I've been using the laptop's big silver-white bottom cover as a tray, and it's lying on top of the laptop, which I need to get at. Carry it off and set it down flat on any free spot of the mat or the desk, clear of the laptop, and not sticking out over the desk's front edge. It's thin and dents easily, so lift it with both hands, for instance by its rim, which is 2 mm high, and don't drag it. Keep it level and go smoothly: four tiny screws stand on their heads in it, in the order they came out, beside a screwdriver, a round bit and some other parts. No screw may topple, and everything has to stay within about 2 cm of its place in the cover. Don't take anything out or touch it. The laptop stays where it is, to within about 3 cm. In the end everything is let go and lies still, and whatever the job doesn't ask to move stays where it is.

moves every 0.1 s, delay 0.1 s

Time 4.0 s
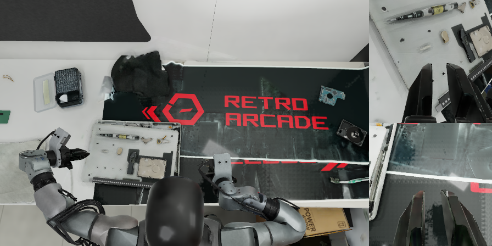C569 R528733305485570570599513507015e578707257 L426737310568566531571450450015e425693265

R487505506499503500500 L490508505497496505500
R491503504 L492504504498496504500
R491503504500502500500 L492504502499495504500
R488503505501502500500e490504514 L493504504500494504500
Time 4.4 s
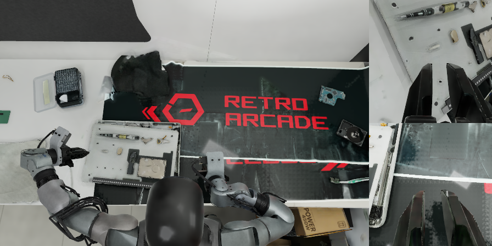C569 R525736306488572568599513504015e573712261 L424740311564571531575452455015e426694267

R485503507501503501500e487505516 L493504505501493505500
R485504506500503500500 L493502507502492505500
R489503504 L495499506502494503500
R490502505500502500500 L495497507503494503500
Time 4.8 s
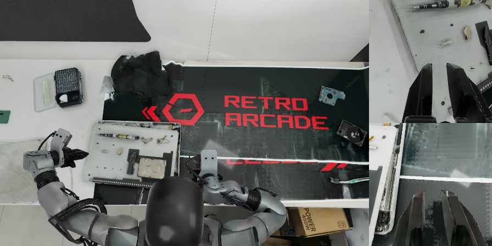C569 R520737308489573568599514501015e569714265 L423743312558574533580455460015e425694266

R488502506501502501500 L494498506503492504500
R484503507501502501500 L495499506503492505500
R485503507501503501500 L495498508504492505500e497491493
R490501506 L496496508504494503500e498491496
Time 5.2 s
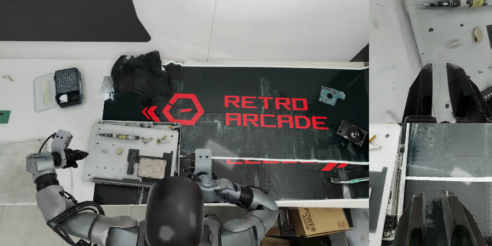C569 R516740309490574567599514498015e564717267 L422745313552577538585459466015e424694263

R490501506501502501500 L495497506503493503500
R488501506501502501500 L496499506503493504500
R484501507 L495499506503492505500
R486502507501502501500e487501509 L496496508504492504500
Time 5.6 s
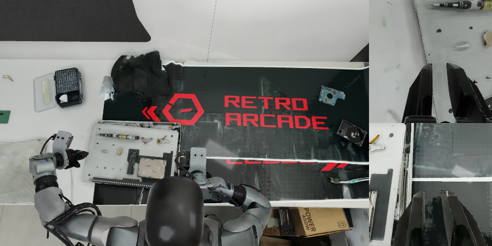C569 R512742310492575566599515495015e559719269 L421748313544579542589464473015e423692261

R489501506 L496494508504493504500
R489501505501502501500 L495494508504494504500
R488500504 L495494508503495504500
R488499505502502501500 L495494507503494504500
